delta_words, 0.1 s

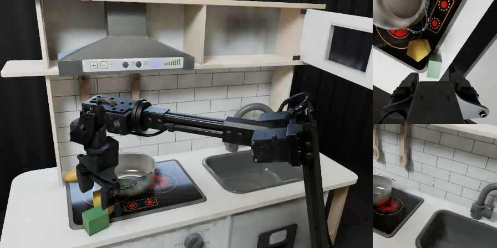R -142 312 452, -8 99 10, 77 12 -62, 50. Camera 396, 1 37 93, 100 -4 0

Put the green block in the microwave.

R left 1 down 9 tipaway 0 open 1
